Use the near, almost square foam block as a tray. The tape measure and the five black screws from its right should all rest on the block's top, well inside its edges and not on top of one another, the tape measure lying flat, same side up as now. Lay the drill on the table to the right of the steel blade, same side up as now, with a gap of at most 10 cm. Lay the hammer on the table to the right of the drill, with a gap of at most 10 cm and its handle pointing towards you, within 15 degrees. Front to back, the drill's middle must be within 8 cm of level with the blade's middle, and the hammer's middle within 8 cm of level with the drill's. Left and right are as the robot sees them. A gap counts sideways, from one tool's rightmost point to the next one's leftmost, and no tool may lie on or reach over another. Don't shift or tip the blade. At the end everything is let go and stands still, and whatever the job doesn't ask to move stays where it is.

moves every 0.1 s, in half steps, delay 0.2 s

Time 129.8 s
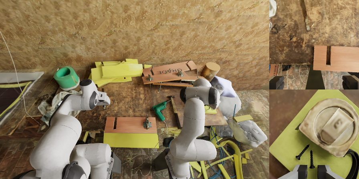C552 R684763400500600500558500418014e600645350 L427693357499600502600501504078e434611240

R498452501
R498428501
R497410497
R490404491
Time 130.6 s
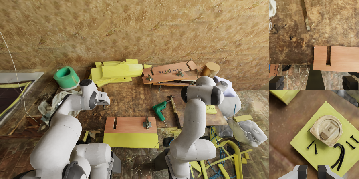C552 R681744401498600503559504419014e596634343 L427693357499600502600501504078e434611240

R436480478492502497500
R445492479492502495500
R468494483493504492500
R479494485494504490500
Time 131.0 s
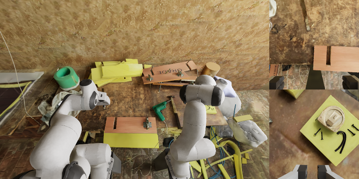C552 R671741400495600502559505420014e591629339 L427693357499600502600501504078e434611240

R487492488494502490500
R487490490496502491500
R488490492496502491500
R491488493496502491500
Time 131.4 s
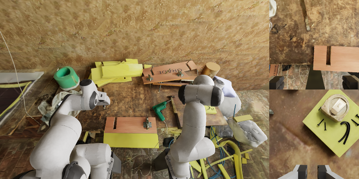C552 R667742398495600501559504419014e589627338 L427693357499600502600501504078e434611240

R491488493496502491500
R491488493496504491500
R493490494496504491500
R500490496496502491500
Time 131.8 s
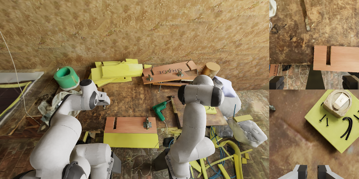C552 R664742398495600502559504419014e587626336 L427693357499600502600501504078e434611240

R506490498496502489500
R510488498496502489500
R512488498496502489500
R513488499496502491500
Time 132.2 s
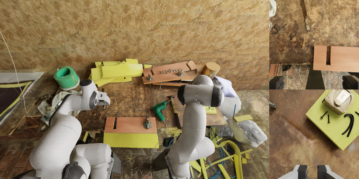C552 R662742397495600502559504419014e587625336 L427693357499600502600501504078e434611240

R511488500496502491500
R509490501497502493500
R504494500
hold
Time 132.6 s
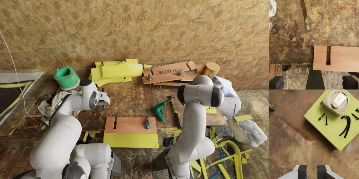C552 R664740397499600501559501419014e586625336 L427693357499600502600501504078e434611240

hold
hold
hold
hold
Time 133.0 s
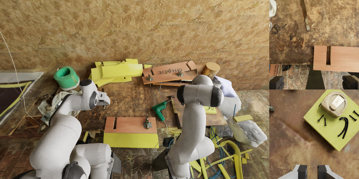C552 R664740397500600500558500419014e586625335 L427693357499600502600501504078e433610241

hold
L502498506e500498504
L511494517500504500500e494492517
L523488538500510500500e489484538
L542480565500518500500e483474567
L563478596497526499500e479464602
L584482624497532499500e481456640
L606490648496538500500e489454671
L630502664494542500500e502462699
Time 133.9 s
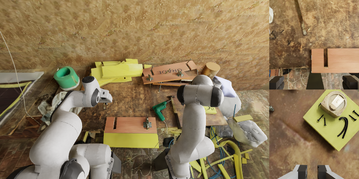C552 R664740397500600500558500419014e586625335 L434688365499600504600501495078e431608248

L654516672494546500500e517474716
L680532677494548500500e537492728
L702550673494550500500e557512731
L648544629494538500500e550518674
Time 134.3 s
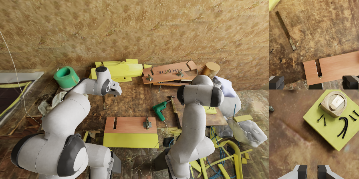C552 R664740397500600500558500419014e586625335 L455687386500600503597501474078e432604270

L664556619496538500500e565534668
L686570610497542499500e582552661
L726586603499548498500e604574664
L680572578500538500500e587564625
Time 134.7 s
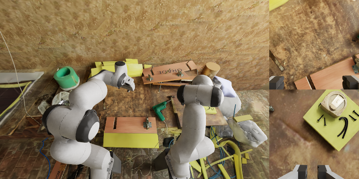C552 R664740397500600500558500419014e586625335 L481695402500600501589500455078e440607295

L695592566498538501500e603582621
L701608555498540501500e614600612
L726626541500546500500e630620604
L673600532502534499500e603598578
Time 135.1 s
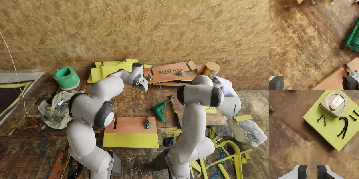C552 R664740397500600500558500419014e586625335 L511707409500600500578499438078e453617312

L677612515502534499500e609610565
L674616501503536501500e607618551
L681624486503538501500e611628538
L682630471503538501500e611634528
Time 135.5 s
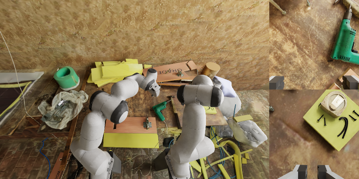C552 R664740397500600500558500419014e586625335 L539724408500600499565499424078e469631321

L664626464504534499500e601630517
L636610469504528499500e583618511
L600584481504522499500e562596506
L565554496504516499500e540570504
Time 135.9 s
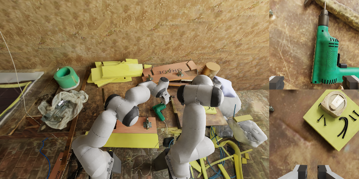C552 R664740397500600500558500419014e586625335 L566745398499600498550499414078e483646324

L537526512504510499500e523544504
L519508516504506499500
L509500518504504499500
L507500512
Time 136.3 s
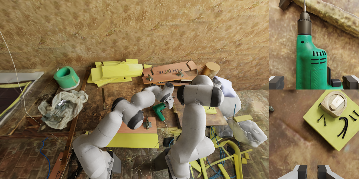C552 R664740397500600500558500419014e586625335 L571750397500600498547499412078e487653324

L507504508
L507504506
L507506506
L506506504
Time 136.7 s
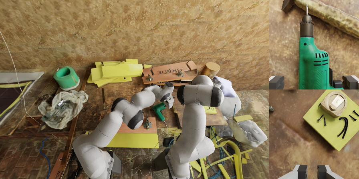C552 R664740397500600500558500419014e586625335 L571749398500600499546499411078e488654325

L505506502
L504504500
hold
hold
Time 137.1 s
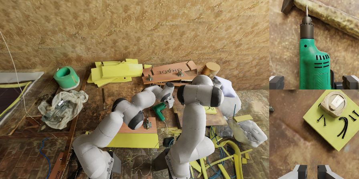C552 R664740397500600500558500419014e586625335 L572750399500600500545500411078e488655325

hold
hold
hold
hold
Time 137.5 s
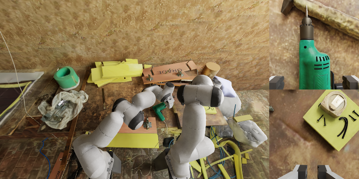C552 R664740397500600500558500419014e586625335 L572750399500600500546500411078e488656325

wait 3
L500512500
L504528500
L507540502
L510548505
L511548506
L512544508
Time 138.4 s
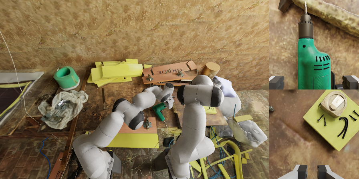C552 R664740397500600500558500419014e586625335 L572754398499600499546500411078e489658325

L512540508
L511534506
L509532507
L509530507
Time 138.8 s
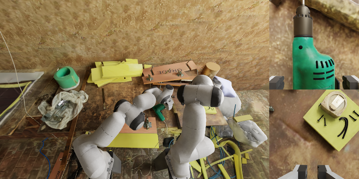C552 R664740397500600500558500419014e586625335 L572760399498600499546499411078e490662326

L509528507
L509526507
L509518507
L509518507
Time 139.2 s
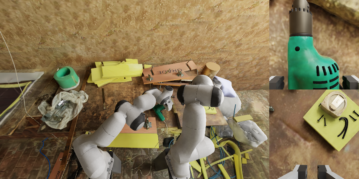C552 R664740397500600500558500419014e586625335 L572764399498600499546499411078e491664326

L508518505
L503514503
L497510499
L497506497
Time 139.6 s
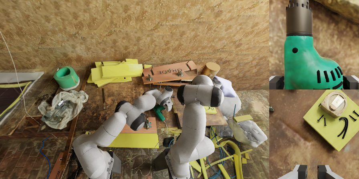C552 R664740397500600500558500419014e586625335 L572766399499600499546499411078e491666327

L497504497
L497504497
L497502497
L497502497
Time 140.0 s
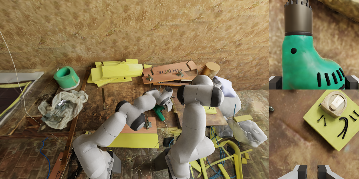C552 R664740397500600500558500419014e586625335 L572766399499600499546500411078e491666327

L497502497
L497500497
L497498497
L497494497
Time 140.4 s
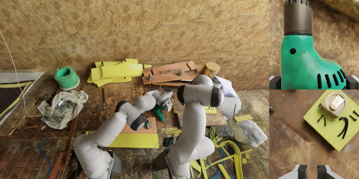C552 R664740397500600500558500419014e586625335 L572767399500600500546500411078e491666327

L497492497
L497492499
L497494499
hold
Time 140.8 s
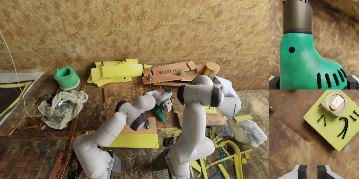C552 R664740397500600500558500419014e586625335 L572767398500600500546500411078e491665327

hold
hold
L500502500500498500460
L501502502500498500460
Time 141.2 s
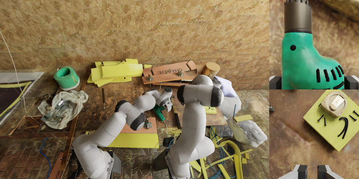C552 R664740397500600500558500419014e586625335 L572766398500600500546500411078e491664326

L501500502500498500460
L501500502500498500460
L501500502500498500460
hold
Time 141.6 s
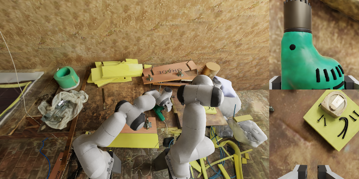C552 R664740397500600500558500419014e586625335 L572766398500600500546500411070e491664326

hold
L501488502
L501474502
L501452502
L501430502
L503406501
L502386499
L501396497
L499414496
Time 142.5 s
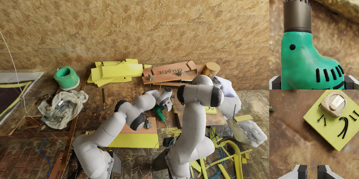C552 R664740397500600500558500419014e586625335 L572763399500600500546500411070e490662326

L498436494
L498452494
L498460494
L500458496
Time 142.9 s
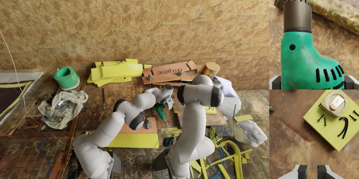C552 R664740397500600500558500419014e586625335 L572757399500600500546500411070e489658325

L501458497
L501464497
L501478497
L501496497
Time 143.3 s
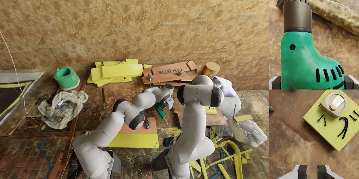C552 R664740397500600500558500419014e586625335 L572752399500600500546500411070e489656325

L501508497
L501514497
L504510499
L505506502
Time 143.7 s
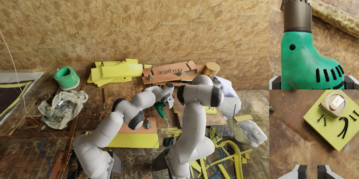C552 R664740397500600500558500419014e586625335 L571751398499600499546500411070e488655324

L508502505
L507502506
L507502508
L507502508
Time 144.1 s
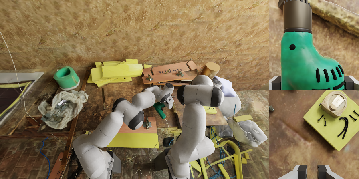C552 R664740397500600500558500419014e586625335 L571752398499600499546499411070e488655324

L507502506
L505502507
L504504505
L503504503
L501504504
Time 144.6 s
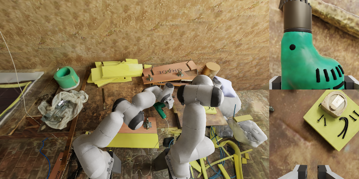C552 R664740397500600500558500419014e586625335 L572751398500600500546500411070e488655324

hold
L478492511
L458480518
L432478530500498500490
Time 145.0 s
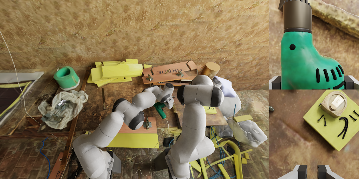C552 R664740397500600500558500419014e586625335 L572752398500600500546500411070e488656325

L409478535
L393478535499500503490
L385478529499500503490
L386478522
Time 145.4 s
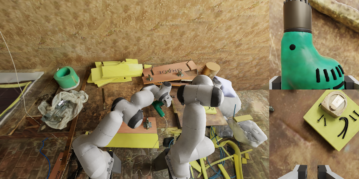C552 R664740397500600500558500419014e586625335 L565752405500600501549500413070e485654327

L389480519498502501490
L392480516496502501490
L392482516496502500490
L392482516497500499490
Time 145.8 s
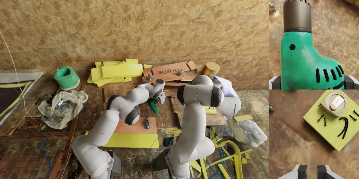C552 R664740397500600500558500419014e586625335 L551751412499600501551501414070e480650329

L392482516
L392482514
L394482513497502499490
L393482511497500499490
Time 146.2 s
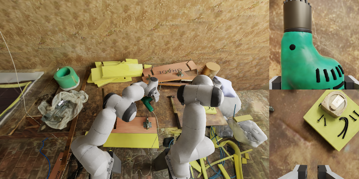C552 R664740397500600500558500419014e586625335 L535751419499600501553501415070e474646331

L395482511
L394482509
L394482509497502499490
L393482507497500499490
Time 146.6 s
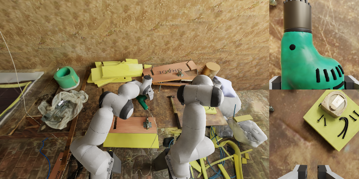C552 R664740397500600500558500419014e586625335 L524751424499600501555501416070e470643333

L393482505
L392482503
L392482503497502499490
L391482501
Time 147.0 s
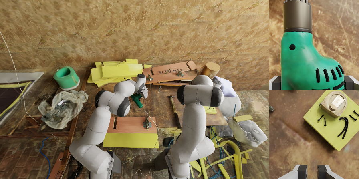C552 R664740397500600500558500419014e586625335 L510751428499600501556501417070e465642335

L393480501497500499490
L394480498
L393482496499500496490
L395482494
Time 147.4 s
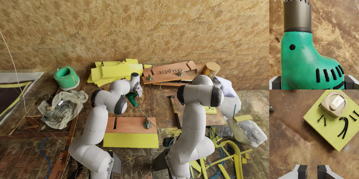C552 R664740397500600500558500419014e586625335 L495751433499600500558501419070e460640336

L392484492
L394486492499502498490
L394488492
L396494493499500498490
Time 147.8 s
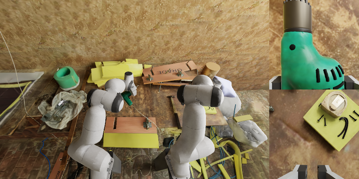C552 R664740397500600500558500419014e586625335 L481751436499600500560501420070e454639337

L398498492
L403510493
L407520493
L434516489
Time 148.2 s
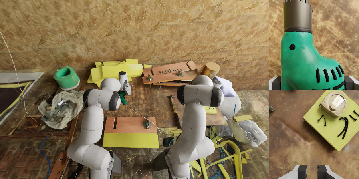C552 R664740397500600500558500419014e586625335 L467752438499600500561501421070e450638339

L449530490
L463538488
L469542491
L475536490
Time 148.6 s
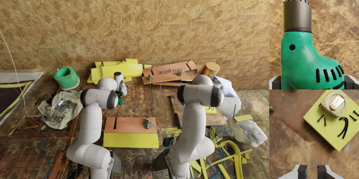C552 R664740397500600500558500419014e586625335 L458757439500600500562500421070e446640341

L477532492
L482526492
L485520495
L487518494
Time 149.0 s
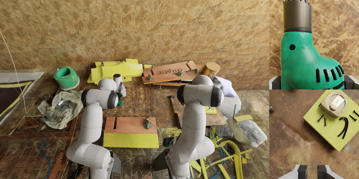C552 R664740397500600500558500419014e586625335 L456762438499600500562500421070e446642342

L488516496
L488516496
L489516498
L489516498
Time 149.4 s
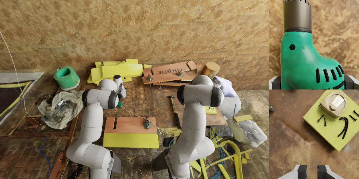C552 R664740397500600500558500419014e586625335 L456765438499600500562500421070e446644343

L489510498
L488506496
L488504496
L488504496
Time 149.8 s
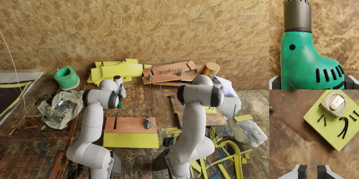C552 R664740397500600500558500419014e586625335 L456766438499600500562500421070e446645344

L488504496
L488504496
L488504496
L490504495
L494504496
L498504494
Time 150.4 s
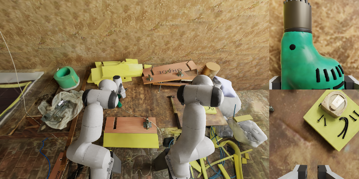C552 R664740397500600500558500419014e586625335 L455766438500600500560500420070e446645344

L502504493
L502504493
L502504493
L502504493
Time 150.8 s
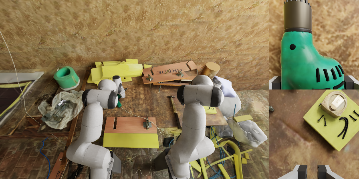C552 R664740397500600500558500419014e586625335 L455766438501600500559500420070e445645344

L502504493
L502504493
L502504493
L502504493
L500504494
L500504494498498501514
L500504494498498501509
L500504496498498501509
L500502496498498501506
hold
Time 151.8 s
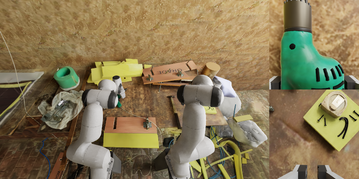C552 R664740397500600500558500419014e586625335 L454767437500600500559500420076e445645344

L501496504
L501496504
L501490504
L501482502
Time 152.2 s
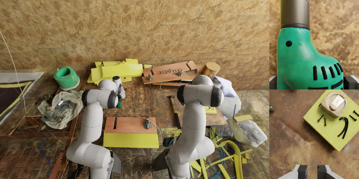C552 R664740397500600500558500419014e586625335 L454767437500600500559500420076e445644344

L503476501
L502474499
L500472496
L500472494
